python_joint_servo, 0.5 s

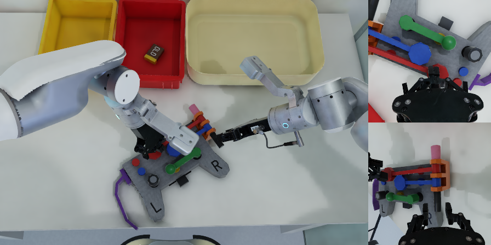R joints 89 52 -106 -89 109 49 11, 440 -117 84, 5 61 -79, 51 -70 -50, 29. L joints -106 22 124 -83 -46 8 -58, 408 38 76, -17 -30 -94, -87 49 0, 0. Camera 162 5 857, 37 -3 -93, 2 -100 3
right.servo_j([1.556, 0.908, -1.845, -1.557, 1.903, 0.862, 0.192])
right.gripper.move(0.029)
left.servo_j([-1.848, 0.375, 2.165, -1.443, -0.799, 0.143, -1.007])
left.gripper.move(0.000)

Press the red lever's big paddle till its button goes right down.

right.gripper.move(0.030)
left.servo_j([-1.799, 0.366, 2.187, -1.427, -0.777, 0.128, -0.971])
